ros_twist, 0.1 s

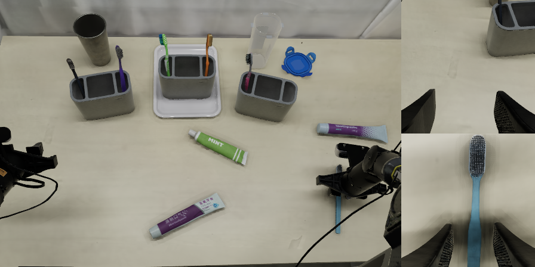R 254 -406 15, 0 0 -100, -13 -99 0, 36. L 269 332 196, 72 8 -69, 11 -99 0, 50. Camera 0 -8 879, 43 -3 -90, 2 -100 5

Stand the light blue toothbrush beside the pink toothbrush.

right_twist: {linear: {x: 0.003, y: 0.000, z: 0.004}, angular: {x: 0.00, y: 0.00, z: 0.00}}
right_gripper: {position: 0.000}
left_twist: {linear: {x: 0.000, y: 0.000, z: 0.000}, angular: {x: 0.00, y: 0.00, z: 0.00}}
left_gripper: {position: 0.050}
